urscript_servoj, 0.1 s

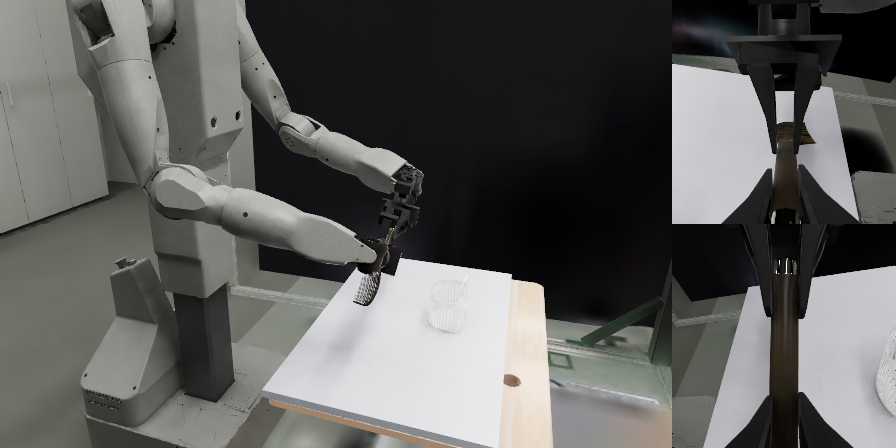R joints -20 -10 16 58 8 1 82, 572 -24 208, -9 91 -40, 98 2 -19, 16. L joints 23 22 -32 -66 9 5 72, 579 31 249, -6 -90 -43, -98 -2 17, 16. Torso joints -205. Base. Camera 844 -1145 715, -31 89 -34, 94 33 0
servoj([-0.3406, -0.1686, 0.2777, 1.0068, 0.1432, 0.0233, 1.4275]) # right
rq_move(210) # right
servoj([0.3973, 0.3794, -0.5622, -1.1531, 0.1583, 0.0910, 1.2488]) # left
rq_move(210) # left
set_torso([-0.205])
set_base([0.000, 0.000, 0.0000])

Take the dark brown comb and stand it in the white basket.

servoj([-0.3406, -0.1688, 0.2784, 1.0067, 0.1434, 0.0260, 1.4258]) # right
rq_move(255) # right
servoj([0.3973, 0.3794, -0.5622, -1.1520, 0.1584, 0.0875, 1.2491]) # left
rq_move(255) # left
set_base([0.000, 0.000, -0.0001])
